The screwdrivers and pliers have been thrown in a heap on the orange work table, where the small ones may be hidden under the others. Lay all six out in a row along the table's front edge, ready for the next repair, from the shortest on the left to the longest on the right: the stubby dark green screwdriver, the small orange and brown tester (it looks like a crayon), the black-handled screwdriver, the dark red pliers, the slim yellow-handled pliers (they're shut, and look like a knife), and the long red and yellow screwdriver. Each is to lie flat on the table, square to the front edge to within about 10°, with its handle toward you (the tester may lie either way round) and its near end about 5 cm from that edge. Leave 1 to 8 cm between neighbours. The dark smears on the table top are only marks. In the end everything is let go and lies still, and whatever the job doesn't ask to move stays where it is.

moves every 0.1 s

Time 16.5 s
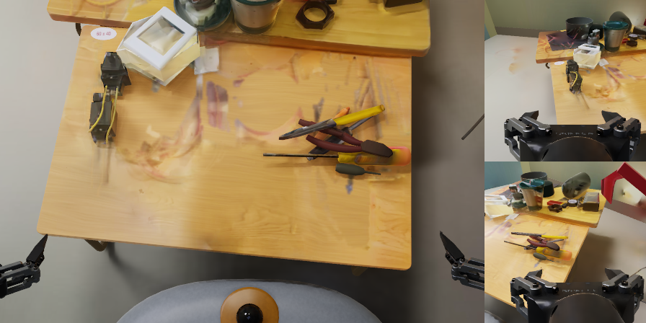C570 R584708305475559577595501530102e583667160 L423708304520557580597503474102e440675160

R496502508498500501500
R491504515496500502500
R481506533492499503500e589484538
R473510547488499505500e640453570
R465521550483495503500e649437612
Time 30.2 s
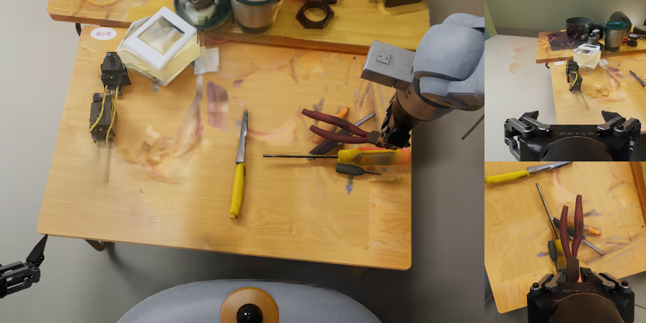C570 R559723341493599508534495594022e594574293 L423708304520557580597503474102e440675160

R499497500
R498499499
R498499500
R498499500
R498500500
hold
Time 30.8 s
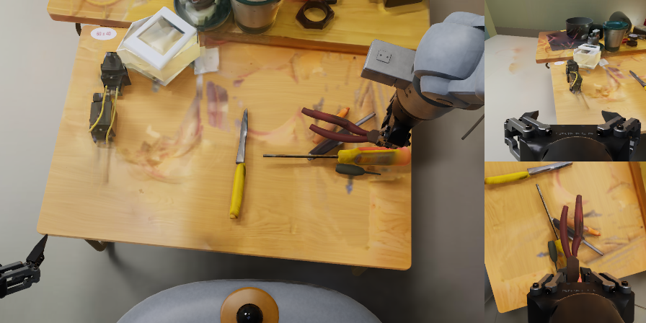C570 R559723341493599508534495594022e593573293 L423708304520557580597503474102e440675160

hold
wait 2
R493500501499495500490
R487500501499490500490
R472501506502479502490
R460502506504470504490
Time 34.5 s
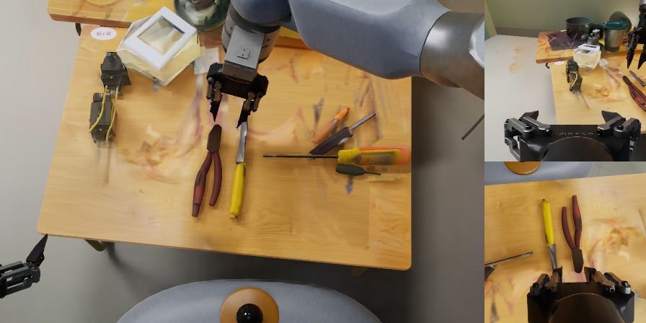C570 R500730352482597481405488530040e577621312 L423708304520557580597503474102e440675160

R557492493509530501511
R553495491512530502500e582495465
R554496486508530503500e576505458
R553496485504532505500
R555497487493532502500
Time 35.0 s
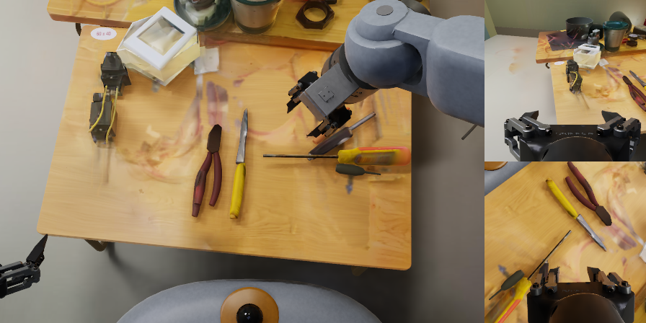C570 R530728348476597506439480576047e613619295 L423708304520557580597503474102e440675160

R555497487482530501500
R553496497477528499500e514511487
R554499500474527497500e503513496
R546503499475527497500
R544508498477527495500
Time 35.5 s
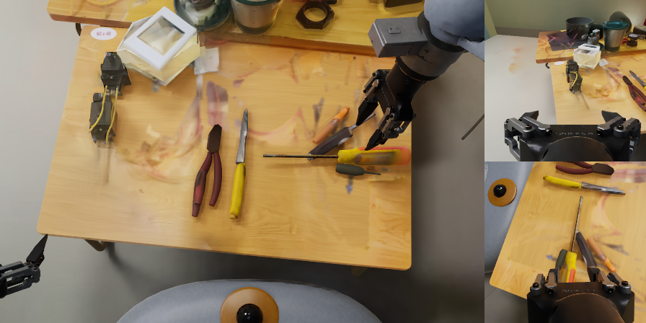C570 R554727343475594476484521596047e618623290 L423708304520557580597503474102e440675160

R528511497485520495500
R515514498493513496500
R504509496497506499500
R502504498
Re499496501
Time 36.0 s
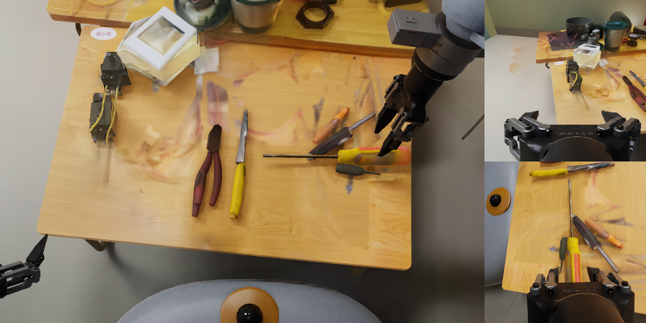C570 R560731342473592470500531595047e617625291 L423708304520557580597503474102e440675160

hold
hold
hold
hold
hold
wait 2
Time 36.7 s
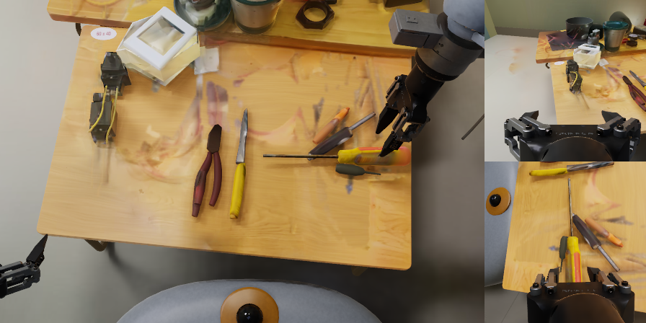C570 R560731342474592470500531595047e617624291 L423708304520557580597503474102e440675160

hold
R499504501
R498507501
R498509498
R498509497
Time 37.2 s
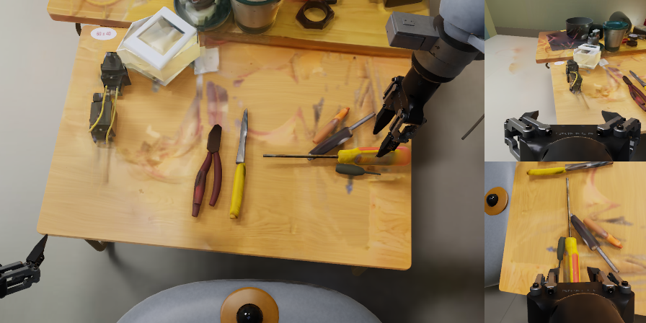C570 R559734342474592470500531595047e617625292 L423708304520557580597503474102e440675160

R498509496e496498503
R498509496e496497504
R500508497
R499508497
R498508496
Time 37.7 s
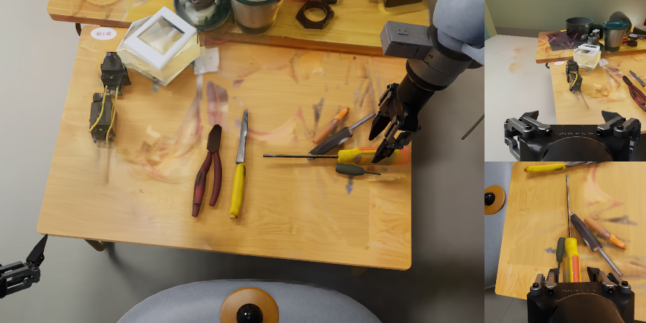C570 R558738341474592471501531595047e615625293 L423708304520557580597503474102e440675160

R498509496
R497509496
R497509496
R499506497500499500490
R499504498500499500490
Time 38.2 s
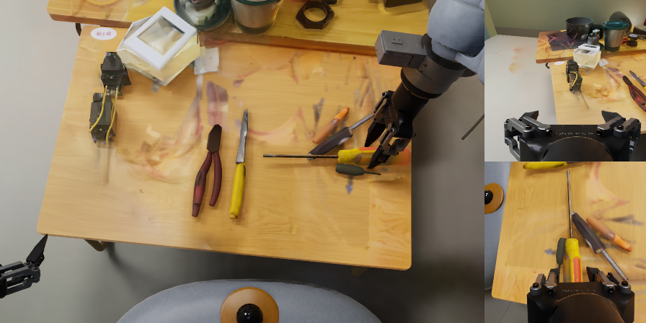C570 R557741340474592470500531595042e615627293 L423708304520557580597503474102e440675160

R500502499500500500468
R501501499500500500473
R501500499500500500482e498495502
R501500499500500500482e498495502
R502501499499500499482
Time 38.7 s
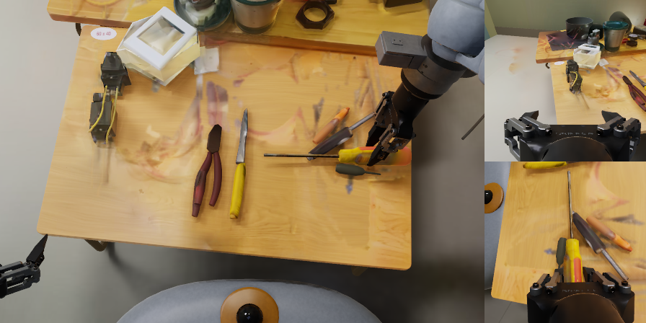C570 R557741340474592470500531595031e615626293 L423708304520557580597503474102e440675160

hold
R500495500
R500490500
R500479500
R501471500
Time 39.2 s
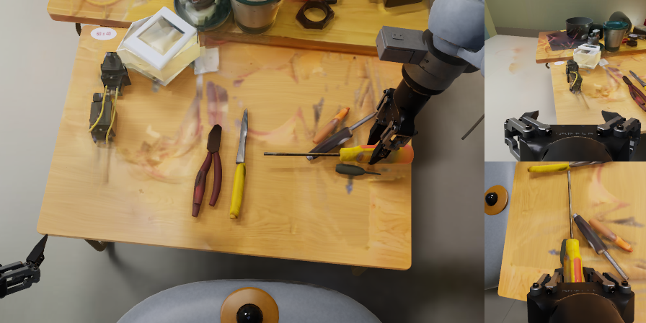C570 R557736339474592469500532595031e615624293 L423708304520557580597503474102e440675160

R501475502
R500482502
R500490501
R500495501
R500498500
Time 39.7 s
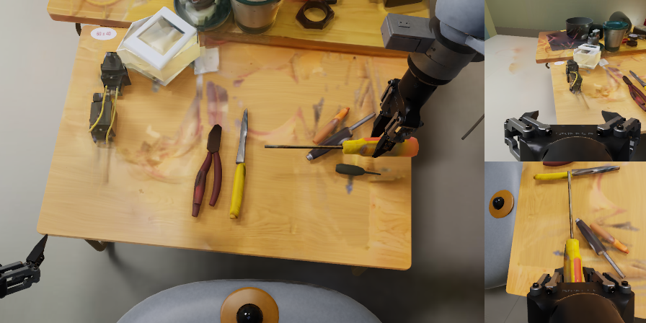C570 R557730340474592470500531595031e617620292 L423708304520557580597503474102e440675160

hold
hold
hold
hold
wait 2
R496500499501504498490
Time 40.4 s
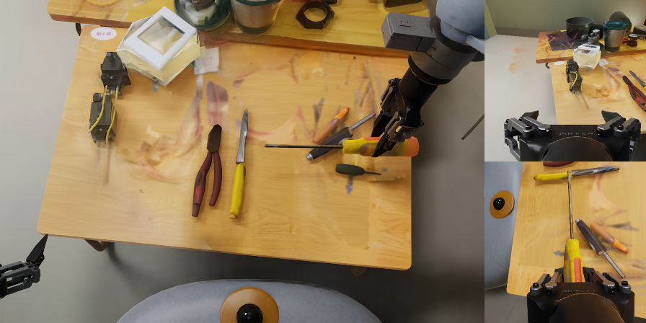C570 R557730340474592470502531595031e617619291 L423708304520557580597503474102e440675160

R491500498502509496490
R482499495508517494490
R475498494513524492490
R469496487514526496490
R478497487516528495490e495449497
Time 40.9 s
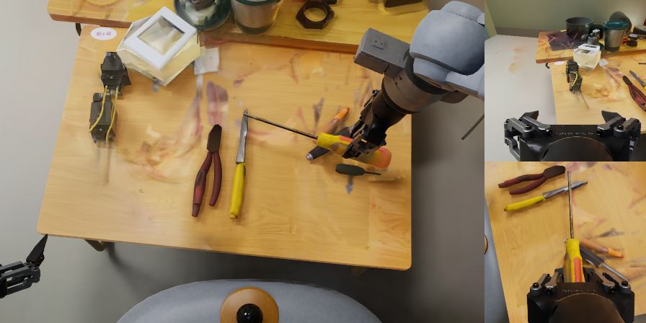C570 R546730339474597496539514591031e619610289 L423708304520557580597503474102e440675160

R478499485513534498490e506481491
R472499481509539502490e509504491
R466499479501542502490
R462500477494543501490
R460500480492541497490e467508532
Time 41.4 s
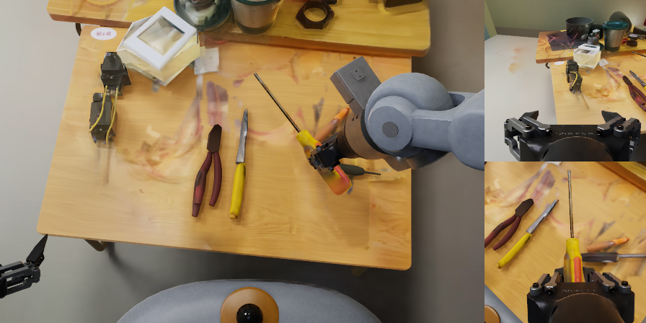C570 R533729334479596517586510549031e617610290 L423708304520557580597503474102e440675160

R460499482492539493490e455509540
R461502485499536492490e451520539
R462505489505532492490
R471522487504523496490
R477535492505514499490e474552511
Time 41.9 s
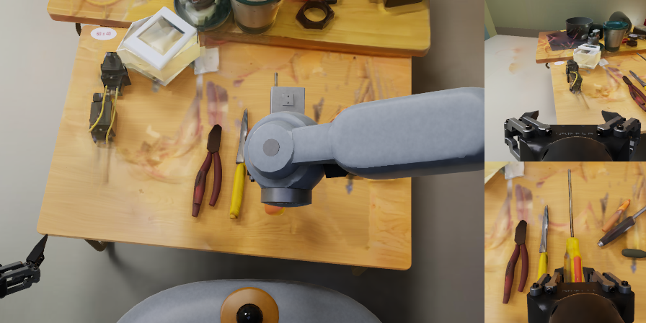C570 R517734330501597525600500494031e596619306 L423708304520557580597503474102e440675160

R493530496502508499490e492546501
R495519492498502501490
R498507500
R499504501
R500503501501500500514
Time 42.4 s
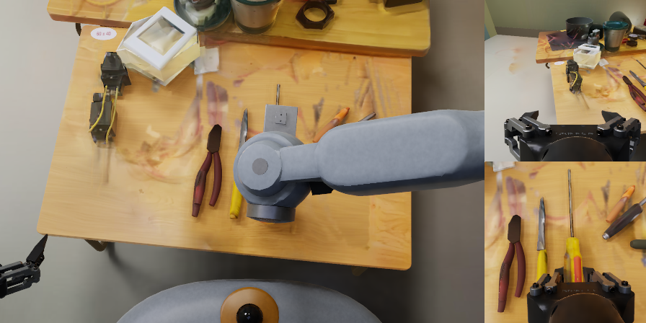C570 R515741328502597525599500490032e594630306 L423708304520557580597503474102e440675160

R500502501501500500512e501510498
R499501500500500500509e501509498
hold
hold
hold
R501494499
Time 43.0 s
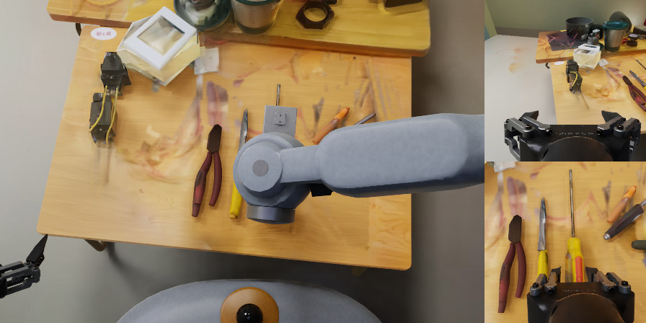C570 R515741328502597526599500490041e596631305 L423708304520557580597503474102e440675160

R500488497
R504472500500504500500
R509459503500507500500
R523471527501515501489e523497488
R537489546500523502489e526509484
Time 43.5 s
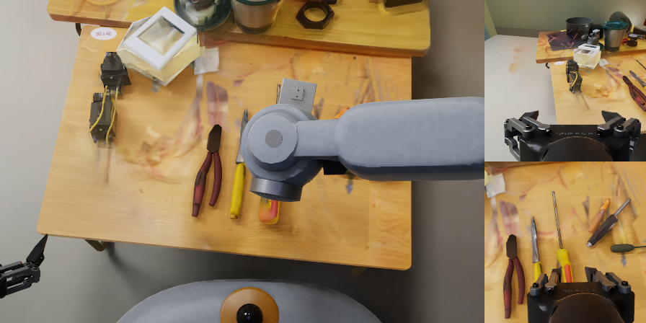C570 R522729333506597524597500474036e601628303 L423708304520557580597503474102e440675160

R547502553499528501492
R547504554500528500500
R543509550501526499500
R541513546502524498500e500523496
R526515529501516499500e499525496
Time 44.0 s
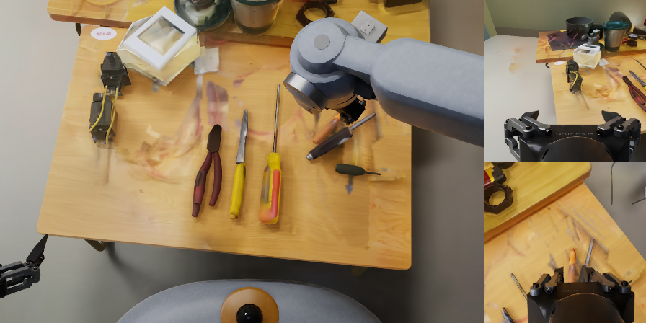C570 R544733357517596520576500435031e605633299 L423708304520557580597503474102e440675160

R511516513500509501500
R503509505500503500500
R500503502
hold
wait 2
R499504500
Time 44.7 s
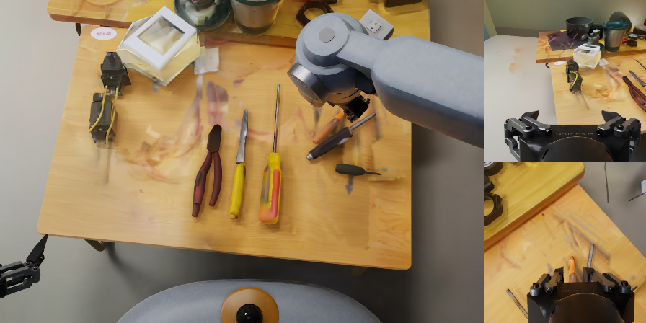C570 R546736359518597519573500431031e604637299 L423708304520557580597503474102e440675160

R498507500
R499509500
R501509501
R502509502e500512497
R502509502e500514496
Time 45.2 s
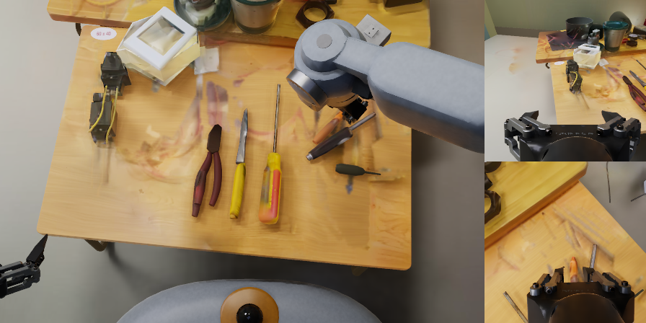C570 R546740360518596520573500431031e604640299 L423708304520557580597503474102e440675160

R500510500
R501509501
R501506501500500500489
R501504501500500500489
R500501501500500500472
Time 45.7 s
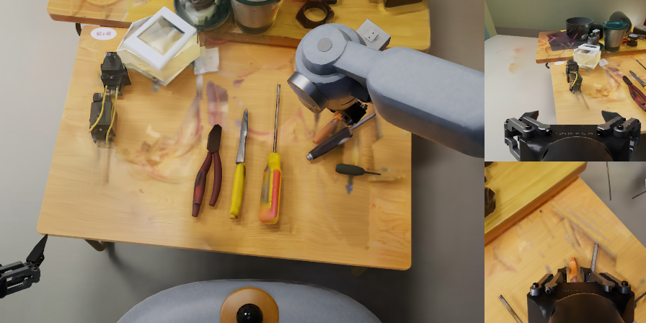C570 R547743360518597519572500431018e603643298 L423708304520557580597503474102e440675160

R500500500500500500477
R499499500500500500488
R499500500500500500488
R500500500500500500488
hold
R500494500
R500488500
R500476501
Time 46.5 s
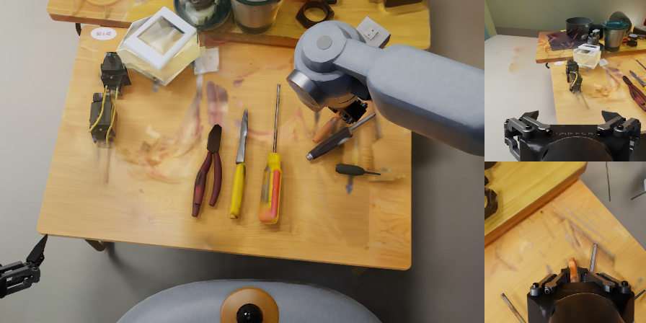C570 R547740360518597519572499431013e604642298 L423708304520557580597503474102e440675160

R500468501
R499472502
R499480501e505496498
R501490500
R500497501
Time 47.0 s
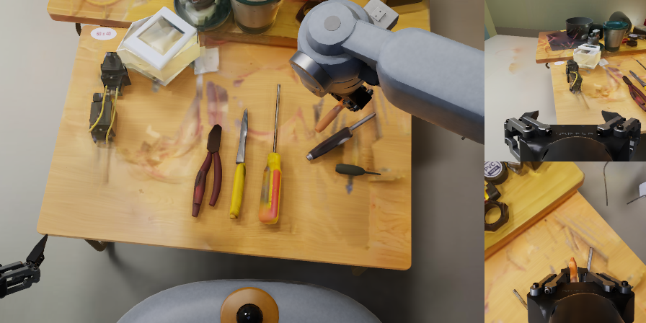C570 R547730361518596519572500431013e605638298 L423708304520557580597503474102e440675160

hold
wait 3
R492500497500498501490
R483500494500496501490
R462500488500491502490
R445500482499487503490
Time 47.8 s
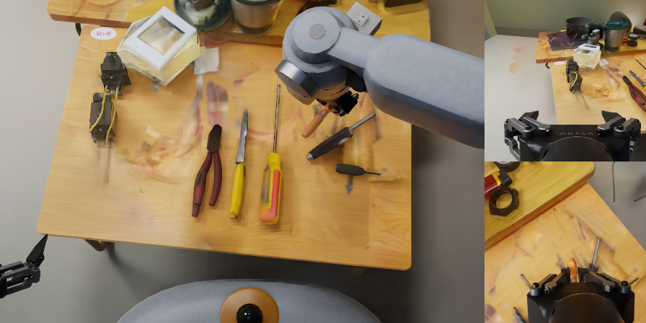C570 R537730358515597520577501437013e602639300 L423708304520557580597503474102e440675160

R436500478499485504490
R435500478500486504490
R435501478501486504490
R434501478501485504490e467513510
R435501477501485503490e464512510
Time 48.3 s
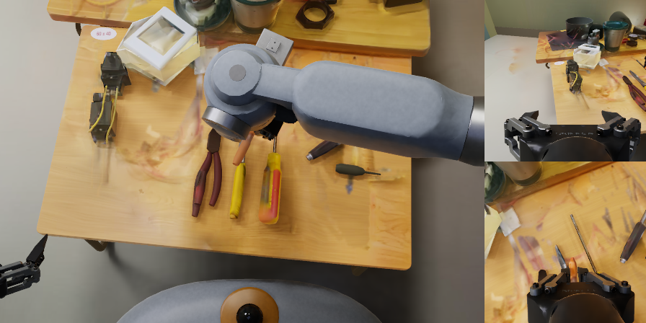C570 R505730348503597523591507459013e587643306 L423708304520557580597503474102e440675160

R434500476501486503490
R435500478502486503490
R436501479502486503490
R438504479502486502490
R439507480503486502490
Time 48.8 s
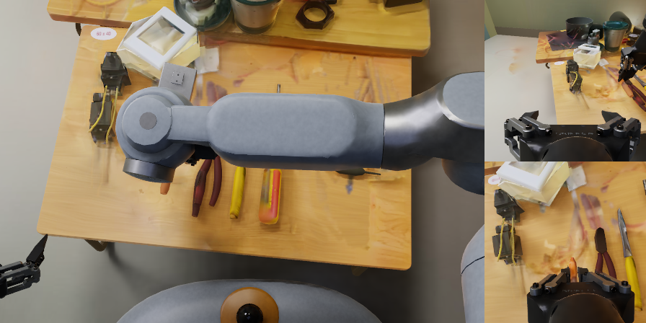C570 R472730337492596527598513483013e568647310 L423708304520557580597503474102e440675160

R459523486502491501490
R479537491500496500490
R496531496
R499517497
R499507500
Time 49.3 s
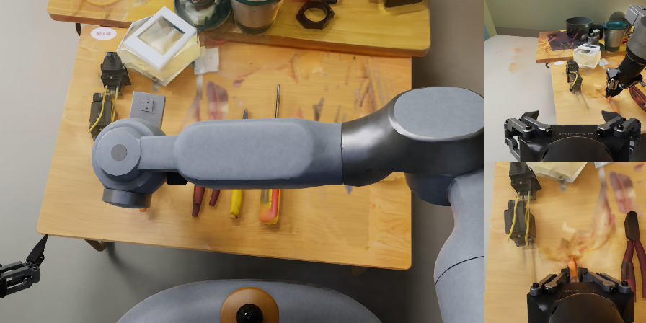C570 R464741334490596527598514489013e559652309 L423708304520557580597503474102e440675160

R499504499
R499502499500499500514
R499502500500499500513
R499502500500500500510
hold
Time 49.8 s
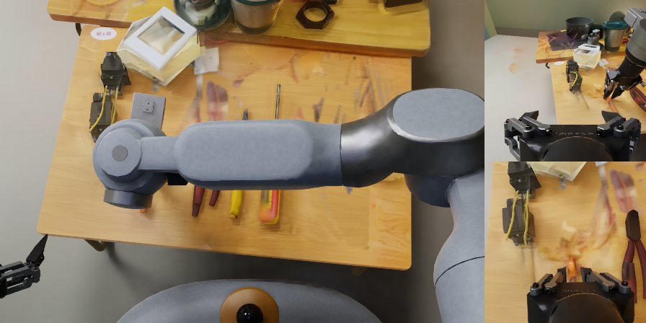C570 R464742334490596527598514489024e559652309 L423708304520557580597503474102e440675160

hold
hold
R500495498
R500489497
R506474494500501501500
R512463492500503501500
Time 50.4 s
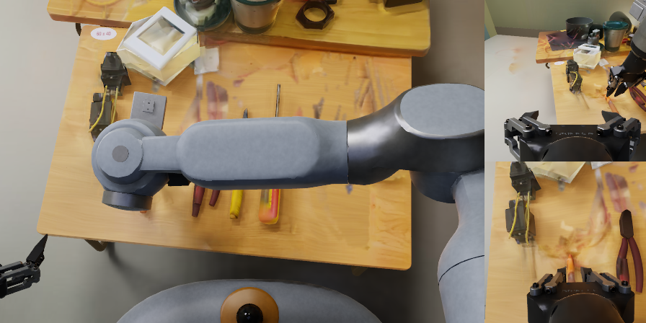C570 R466736332490596527598513488024e562650309 L423708304520557580597503474102e440675160

R531469499499509501512
R548481505498514501512
R561493511498517501508
R560496511498517503500
R562498510498518503500
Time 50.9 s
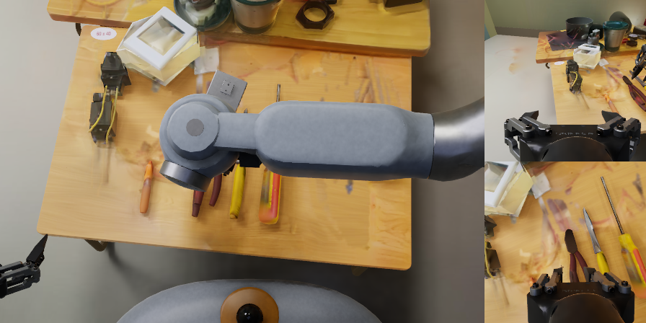C570 R492729336495596526591516461035e583647306 L423708304520557580597503474102e440675160

R562499510498519502500e551494483
R561499510498519501500e544493483
R561498512499518499500
R561499512499519497500
R560500511500519496500
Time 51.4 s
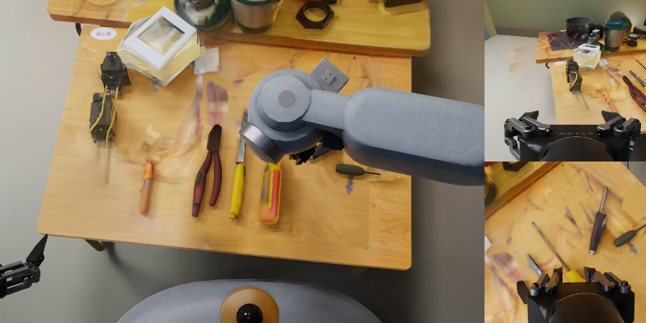C570 R523730342505597524573513432035e603644298 L423708304520557580597503474102e440675160

R555504512501518495500
R551508512501518495500
R534512508500513497500
R520513505500508499500
R507508502
